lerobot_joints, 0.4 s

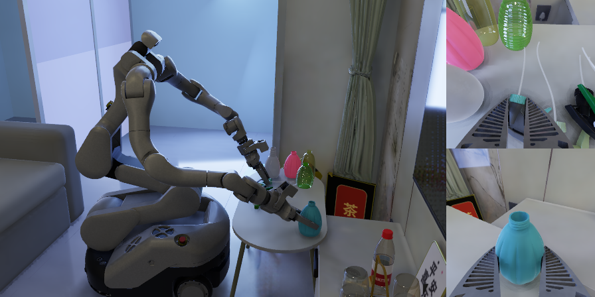R joints -46 -26 -5 -85 15 -30 21, 663 -252 55, 77 30 -56, 36 -93 -2, 87. L joints 20 60 61 -109 -93 31 44, 533 207 21, 52 -8 -85, -15 -99 0, 30. Base. Camera 354 -1734 901, -2 94 -34, 100 2 0
{"right_j1.pos": -45.9, "right_j2.pos": -25.6, "right_j3.pos": -5.3, "right_j4.pos": -85.0, "right_j5.pos": 15.1, "right_j6.pos": -29.7, "right_j7.pos": 21.2, "right_grip.pos": 73, "left_j1.pos": 20.3, "left_j2.pos": 59.8, "left_j3.pos": 60.7, "left_j4.pos": -109.1, "left_j5.pos": -92.8, "left_j6.pos": 31.2, "left_j7.pos": 43.7, "left_grip.pos": 25, "forward.pos": 0.0, "left.pos": 0.0, "turn_left.pos": 0.0}

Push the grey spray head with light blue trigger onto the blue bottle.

{"right_j1.pos": -45.9, "right_j2.pos": -25.6, "right_j3.pos": -5.3, "right_j4.pos": -85.0, "right_j5.pos": 15.1, "right_j6.pos": -29.7, "right_j7.pos": 21.2, "right_grip.pos": 60, "left_j1.pos": 18.1, "left_j2.pos": 65.0, "left_j3.pos": 59.0, "left_j4.pos": -119.8, "left_j5.pos": -94.5, "left_j6.pos": 36.0, "left_j7.pos": 47.1, "left_grip.pos": 10, "forward.pos": 0.0, "left.pos": 0.0, "turn_left.pos": 0.0}
